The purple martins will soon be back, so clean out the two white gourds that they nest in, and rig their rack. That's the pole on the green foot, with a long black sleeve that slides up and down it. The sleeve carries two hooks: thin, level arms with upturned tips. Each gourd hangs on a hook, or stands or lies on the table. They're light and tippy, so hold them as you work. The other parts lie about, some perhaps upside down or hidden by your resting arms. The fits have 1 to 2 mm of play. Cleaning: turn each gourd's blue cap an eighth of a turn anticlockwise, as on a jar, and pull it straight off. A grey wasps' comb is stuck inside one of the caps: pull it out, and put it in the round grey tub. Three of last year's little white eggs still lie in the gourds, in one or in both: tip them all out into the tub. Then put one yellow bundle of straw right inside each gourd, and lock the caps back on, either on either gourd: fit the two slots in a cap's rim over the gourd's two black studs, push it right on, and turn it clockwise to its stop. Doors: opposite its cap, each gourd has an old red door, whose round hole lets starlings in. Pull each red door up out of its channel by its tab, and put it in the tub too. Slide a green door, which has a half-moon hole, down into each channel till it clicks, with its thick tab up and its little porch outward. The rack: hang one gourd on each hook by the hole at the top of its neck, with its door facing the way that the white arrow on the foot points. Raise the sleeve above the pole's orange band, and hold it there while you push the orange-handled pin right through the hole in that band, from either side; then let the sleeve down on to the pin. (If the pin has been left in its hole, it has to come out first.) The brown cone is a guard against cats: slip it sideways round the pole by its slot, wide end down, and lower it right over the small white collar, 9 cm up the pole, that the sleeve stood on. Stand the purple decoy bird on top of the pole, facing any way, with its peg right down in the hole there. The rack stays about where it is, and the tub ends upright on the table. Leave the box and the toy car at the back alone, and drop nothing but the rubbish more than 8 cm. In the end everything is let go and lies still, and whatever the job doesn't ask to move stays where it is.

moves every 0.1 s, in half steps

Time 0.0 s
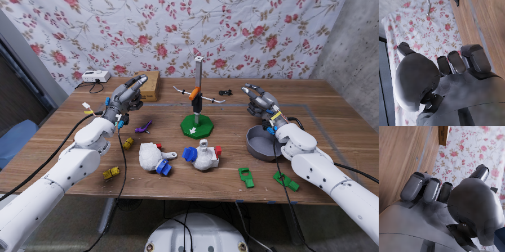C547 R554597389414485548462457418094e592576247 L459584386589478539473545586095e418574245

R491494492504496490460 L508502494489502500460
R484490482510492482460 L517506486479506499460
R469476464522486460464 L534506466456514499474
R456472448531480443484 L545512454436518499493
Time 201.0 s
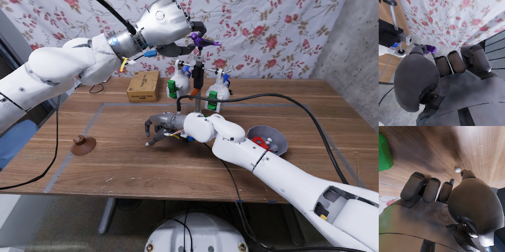C547 R460626350452587487530503405027e569574263 L504543372548546575553417517017e401548265

L493504504501490493490
L496512501500492494490
L500514497
L500514497
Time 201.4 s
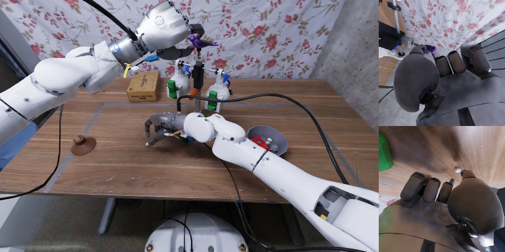C547 R460626350452587487530503405027e569574263 L503545373546544577549415519017e402550263

L500514500
L500516500
L500516500
L500516500
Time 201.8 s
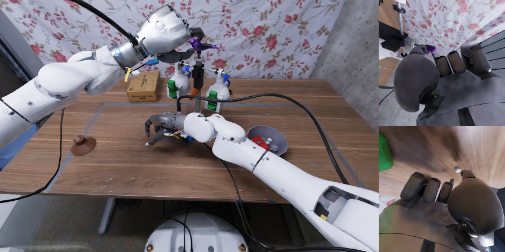C547 R460626350452587487530503405027e569574263 L504547373547543577549415518017e402551262

L500516500
L499520499
L497522500
L500500500500500500490
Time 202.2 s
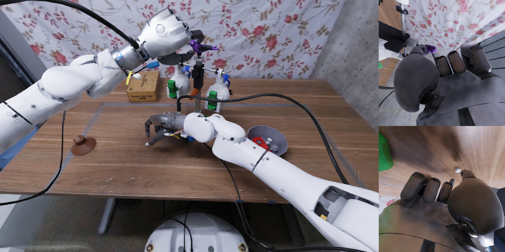C547 R460626350452587487530503405027e569574263 L504548373547543577549415518017e403552262

L500500500
L500496500
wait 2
L500500500
L500504500
L500508500
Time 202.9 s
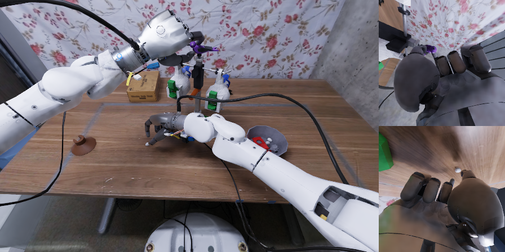C547 R460626350452587487530503405027e569574263 L504549373547543577549415518017e403552262

L500512500
L500512500
L500510500
L500506500
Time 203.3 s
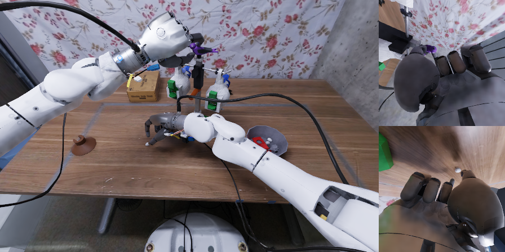C547 R460626350452587487530503405027e569574263 L504550373547543577549415518017e403552262

hold
hold
hold
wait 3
R497506500
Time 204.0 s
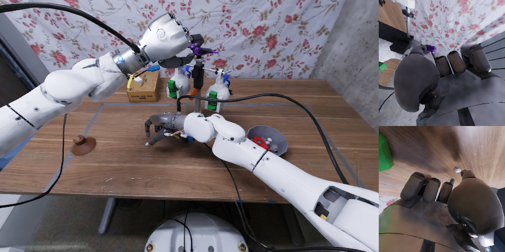C547 R460626350452587487530503405027e568574263 L504550373547543577549415518017e403552262

R493510499
R491514497
R489512497
R490512499
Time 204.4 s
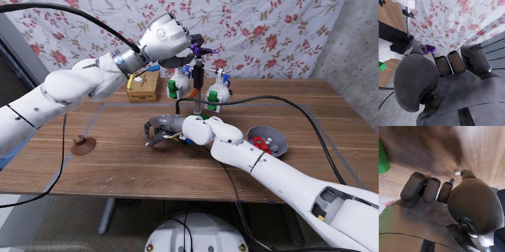C547 R459629349452587487530502405027e567574263 L504550373547543577549415518017e403552262

R491508497
R493510499
R492512500
R493512499
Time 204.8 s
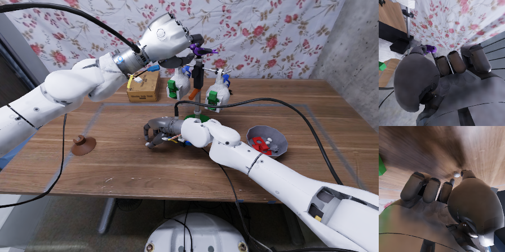C547 R458631349452587487530502405027e566574263 L504550373547543577549415518017e403552262

R491508497
R493506499
R493506499
R494506500
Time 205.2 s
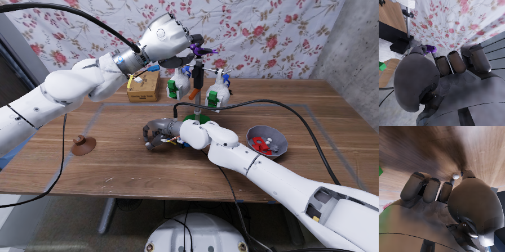C547 R457632348452587487530502405027e565574263 L504550373547543577549415518017e403552262

R494504500
hold
hold
hold
hold
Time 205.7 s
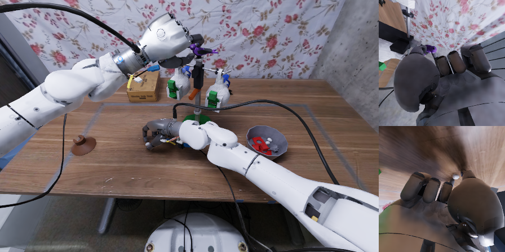C547 R456633349452587487530502405027e565574263 L504550373547543577549415518017e403552262

R500500500499500501477
R500500500499500501477
R501500501500500500492
hold
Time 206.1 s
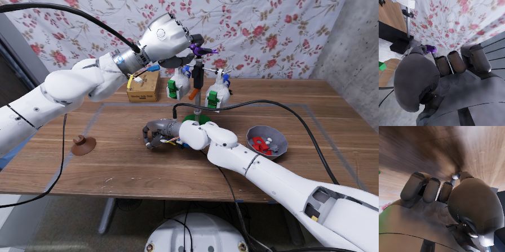C547 R456633348452587487531502405010e565574263 L504550373547543577549415518017e403552262

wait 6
R501494499 L500500500500500500525
R503488497 L500500500500500500525
R504476493 L499500499500500500517
R507468487 L499500496
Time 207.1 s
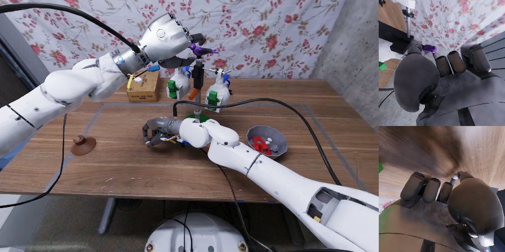C547 R457629348452587487531502405010e567575262 L504550373547543577549415518036e403552262

R534462471 L498498490
R558464458 L496496484
R589476444503500497500 L490490473
R604482431 L487488465
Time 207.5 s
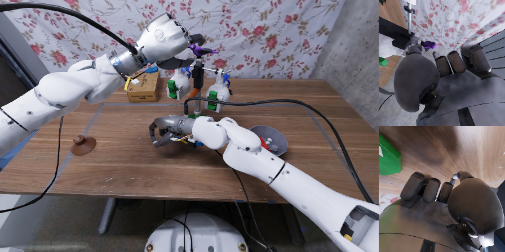C547 R469621340452587488531504405010e579577254 L503549369547543577548414518036e400552259

R614488432501500496500 L477494458500496503500
R618490439503500494500 L466502455500492508500
R621488453503500494500 L439536460499480524500
R623488463503500494500 L415564467498468537500
